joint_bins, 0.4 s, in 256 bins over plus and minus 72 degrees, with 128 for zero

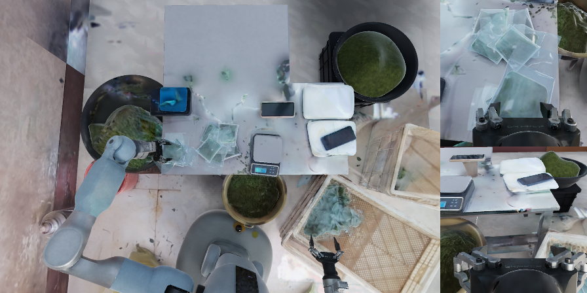R joints -111 77 73 136 18 -33 -38, 297 -336 133, 78 20 -59, 26 -97 1, 104. L joints 83 16 -29 -85 -49 6 58, 416 465 144, 18 -38 -91, -90 -43 0, 65. Camera 420 199 1253, 9 5 -99, 35 -94 -1

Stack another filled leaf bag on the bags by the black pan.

128 128 128 128 128 128 128 255 151 130 117 133 125 121 120 145
